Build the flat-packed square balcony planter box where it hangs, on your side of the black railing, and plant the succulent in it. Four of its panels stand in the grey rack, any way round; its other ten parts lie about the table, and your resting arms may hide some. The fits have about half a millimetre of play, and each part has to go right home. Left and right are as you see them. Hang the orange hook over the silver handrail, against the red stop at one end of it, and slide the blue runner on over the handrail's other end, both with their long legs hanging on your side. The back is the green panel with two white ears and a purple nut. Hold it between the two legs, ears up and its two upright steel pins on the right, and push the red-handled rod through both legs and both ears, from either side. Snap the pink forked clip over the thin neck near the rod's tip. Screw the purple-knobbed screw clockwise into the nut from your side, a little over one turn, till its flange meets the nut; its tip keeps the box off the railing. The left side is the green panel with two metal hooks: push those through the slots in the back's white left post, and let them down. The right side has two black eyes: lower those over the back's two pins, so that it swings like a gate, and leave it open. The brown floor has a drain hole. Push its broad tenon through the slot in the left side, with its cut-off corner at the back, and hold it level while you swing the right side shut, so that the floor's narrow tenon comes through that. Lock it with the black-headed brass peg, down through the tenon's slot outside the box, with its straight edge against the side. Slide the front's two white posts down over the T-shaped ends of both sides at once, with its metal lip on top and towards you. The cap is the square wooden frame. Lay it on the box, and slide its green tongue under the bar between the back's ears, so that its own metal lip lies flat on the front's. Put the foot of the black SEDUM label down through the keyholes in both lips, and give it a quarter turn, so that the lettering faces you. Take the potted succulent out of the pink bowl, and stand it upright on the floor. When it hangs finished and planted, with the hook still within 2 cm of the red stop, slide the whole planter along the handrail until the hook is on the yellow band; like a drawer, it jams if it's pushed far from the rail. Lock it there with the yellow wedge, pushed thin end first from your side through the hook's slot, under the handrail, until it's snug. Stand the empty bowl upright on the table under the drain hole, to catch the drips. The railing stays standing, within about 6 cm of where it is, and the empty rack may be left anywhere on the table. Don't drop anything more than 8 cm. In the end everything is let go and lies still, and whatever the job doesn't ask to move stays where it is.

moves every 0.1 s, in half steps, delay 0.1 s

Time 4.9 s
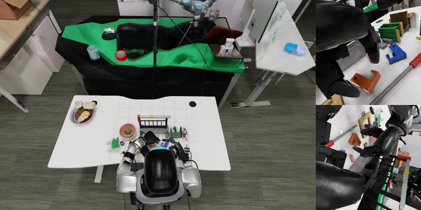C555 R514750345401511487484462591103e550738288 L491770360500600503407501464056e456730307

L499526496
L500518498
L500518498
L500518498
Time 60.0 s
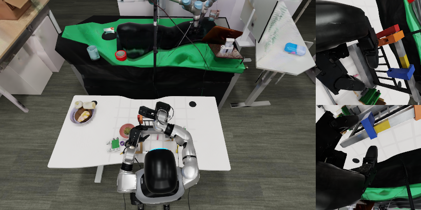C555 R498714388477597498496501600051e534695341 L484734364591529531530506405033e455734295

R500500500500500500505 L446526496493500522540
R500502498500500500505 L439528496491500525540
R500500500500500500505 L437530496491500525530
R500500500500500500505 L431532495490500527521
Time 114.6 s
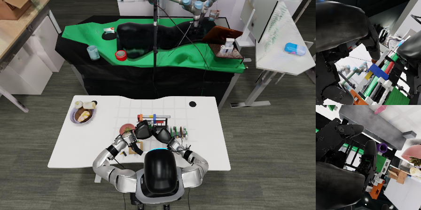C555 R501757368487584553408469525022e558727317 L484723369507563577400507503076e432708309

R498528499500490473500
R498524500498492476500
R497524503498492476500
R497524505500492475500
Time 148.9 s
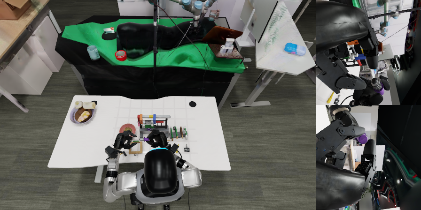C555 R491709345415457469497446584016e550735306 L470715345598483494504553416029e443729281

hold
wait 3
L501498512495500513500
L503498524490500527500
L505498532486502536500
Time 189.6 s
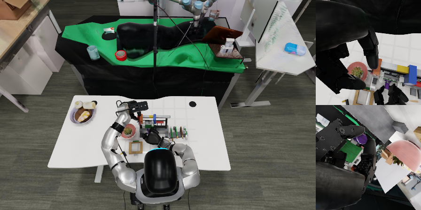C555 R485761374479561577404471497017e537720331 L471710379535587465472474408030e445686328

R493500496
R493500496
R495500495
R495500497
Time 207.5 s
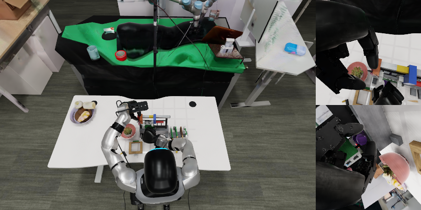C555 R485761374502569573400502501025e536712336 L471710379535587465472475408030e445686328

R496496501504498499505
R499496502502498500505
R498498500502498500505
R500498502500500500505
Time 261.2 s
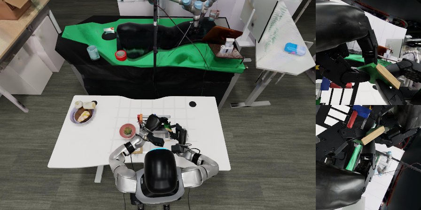C555 R520718365415499553537427558006e570721312 L512719371567568529446572456005e448716320

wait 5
R500500500500500500520
R500500500500500500520
R500500500500500500515
R500500500500500500510
R500500500500500500508
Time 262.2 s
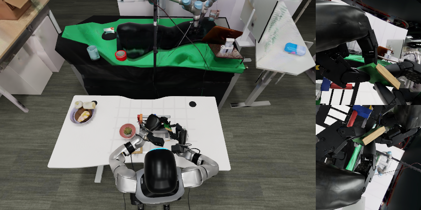C555 R520718365415499553537427558014e570721312 L512719372567568530447572456005e448716320

R500500500500500500507
R500500500500500500506
R500500500500500500505
R512500491500500500505
R523502484500500500505
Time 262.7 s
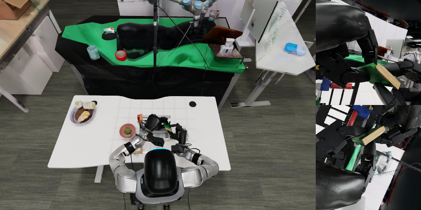C555 R520718365415500553537427558015e571721311 L512719372567568529446572456005e448716320

R520500487500500500505
R518496488502500501505e508506473
R520498487502500500505e507508470
R520496489502500500505
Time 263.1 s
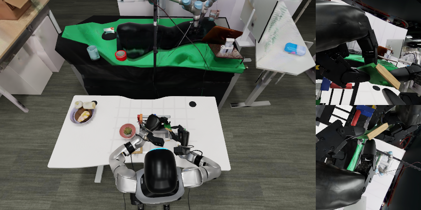C555 R524719362416500554537428559015e572720308 L512719372567568529446572456005e448716320

R515492492504498499505
R514496491502500500505
R516500490500500500505
R516500490500500500505e505502478
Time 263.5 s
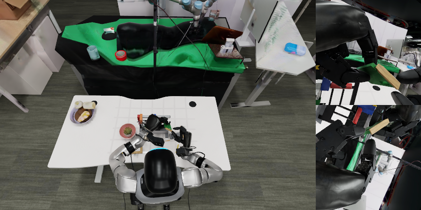C555 R527718361415500553537428558015e574720305 L512719372567568529446572456005e448716320

R513498493502500500505e501506479
R507496496502500500505
R502494500502500500505
R500498498500500500505
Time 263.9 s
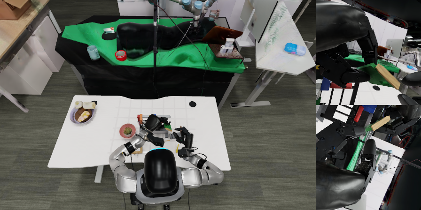C555 R528718360415499553537428558015e574720302 L512719372567568529446572456005e448716320

R500500498500500500505
R502502500500500500505
R502502500500500500505
R500502500500500500505
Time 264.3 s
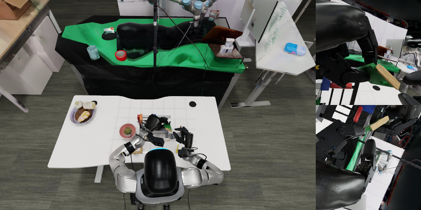C555 R528718360415499553537428558015e574720302 L512719372567568529446572456005e448716320

R500502500500500498505
R500500500500500500505
R500500500500500500505
R500500500500500500505
R504510509503498485505
R506518517505496470505
R508524525507494459505 L496510484499494515499
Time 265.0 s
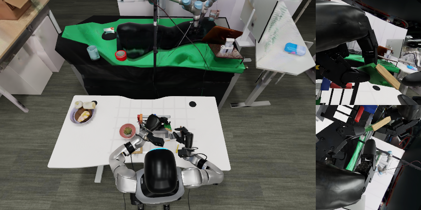C555 R529719361415505552531424557015e575720303 L512719372567568529446572456005e448716320

R508526525507494457505 L495522470500488527499
R508528525507494457505 L492528465502484534499
R507528523507494457505 L490528467502482536499
R510528524507494457505 L488528474502480536499
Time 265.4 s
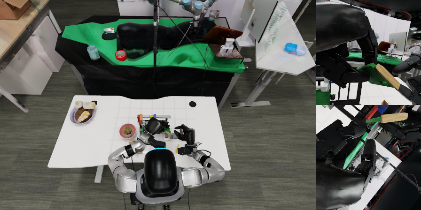C555 R530723365416522550511417555016e575717306 L512723366555578532439563452005e447716319

R510528524507494457505 L489528478502480536499
R510530526507496457505 L489524486502482536499
R510528526507496457505 L489524490502482536499
R513528528507496457505 L488526494502482536499
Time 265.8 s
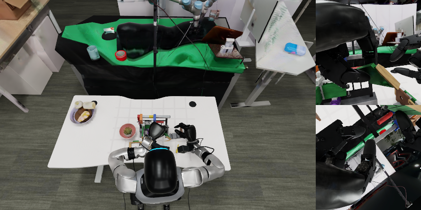C555 R530727369422541548487415551016e575715309 L510728362532588535431547445005e448715321

R515528527507496457505 L486526501504480536499
R515528527507496457505 L485526508504480536499
R515528527509496457505 L483528514505480538499
R515526527509496457505 L480528521505480538499
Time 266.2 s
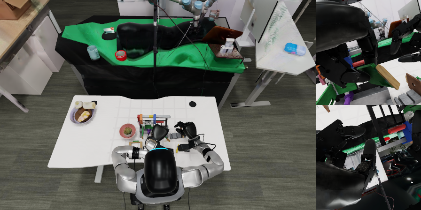C555 R531732373433558547463419547016e575713313 L508733361508593536428531438005e454712326

R513526530507496457505 L479528525505480538499
R513526528507496457505 L481528531504480536499
R513526530507498457505 L480526537505480538499
R515526529509498457505 L479526544505480538499
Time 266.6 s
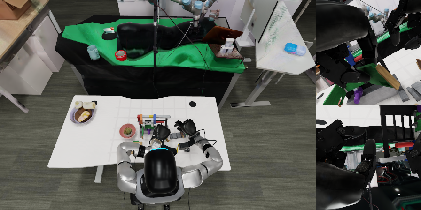C555 R532737377448571547441430541016e573712317 L507738364484592536428514432005e460709329

R514526532509498459505 L477524551505480538499e536502504
R514524532509498459505 L469516550504486528499e512506499
R513520530507498461505 L464504547506492515499
R513514522506500472505 L471496535506496507499
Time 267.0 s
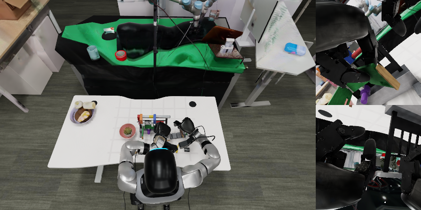C555 R533743381466580549424446535016e571711321 L503742371464587534433501426005e465709330

R511512522506500474505 L486496520
R509512522506498474505 L494494512
R510508524507498476505 L496494509
R510504518505500485505 L496494509
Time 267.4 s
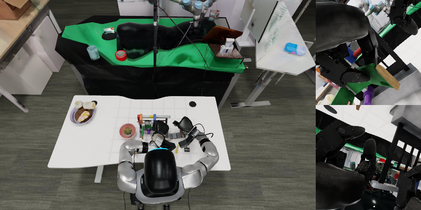C555 R534746383479584551414459532016e569710323 L501743373462586533434499425005e464708330

R508504515503502487505 L497494507
R506502517505500485505 L497494507
R505502519506500482505 L497494507
R507502521506500482505 L499494504
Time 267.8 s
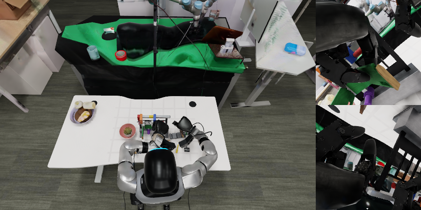C555 R535749385488585552410469529016e567710325 L501742374461586534434500425005e464708330

R506500519505500487505 L499496504
R506496515504502493505
R505494511503502497505
R502490508502502500505
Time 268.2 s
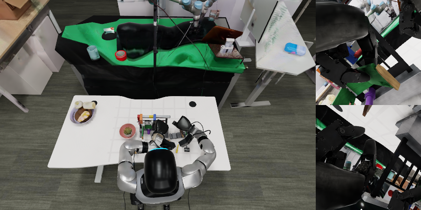C555 R535750386493585553408474528016e566710327 L500742374461586534435501424005e464708330

R502490508502502501505
R500488508502502501505
R502488510502502501505
R502490508502502501505
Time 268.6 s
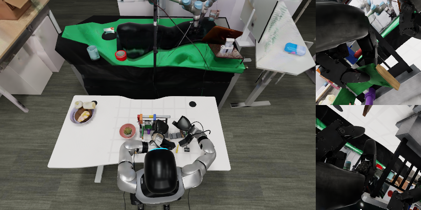C555 R535750387493585553407475528016e566710327 L500742374461585534434501424005e464708330

R503494505502502501505
R499496502500502502505
R500496502500502502505
R500498500500500500505
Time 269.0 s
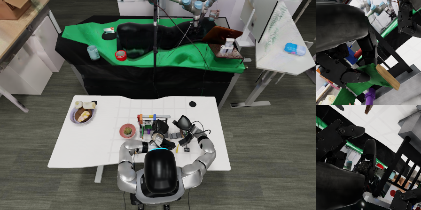C555 R535749387493584553408474529016e566709327 L500742374461585535434501425005e464708330

R500500500500500500505
R500500500500500500505
R500500500500500500505
R500500500500500500505 L498500500500498500499
R500500500500500500505 L495500503502496500499
R500500500500500500505 L495500503
R500500500500500500505
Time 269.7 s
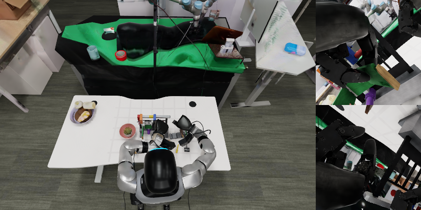C555 R535749387493584553408474529016e566709327 L500742375461585535435501424005e464708330

R500500500500500500505
R500500500500500500505
R500500500500500500505
R500500500500500500505
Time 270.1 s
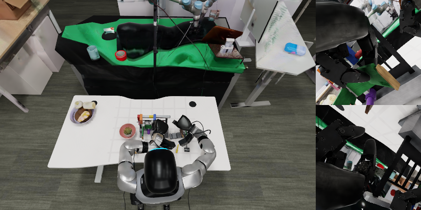C555 R535749387493584553408474529016e566709327 L500742375461585535435502424005e464708330

R500500500500500500505
R500500500500500500505
R500500500500500500505 L500504500498498500499
R500500500500500500505 L500506500498496500499
R500500500500500500505 L500508500
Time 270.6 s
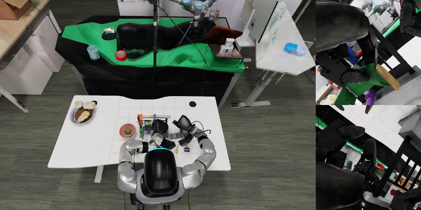C555 R535749387493584553408474529016e566709327 L500742375461585535436502423005e464708330

R500500500500500500505 L501508498
R500500500500500500505 L501508498
R500500500500500500505 L501508498
R500500500500500500505 L501510496
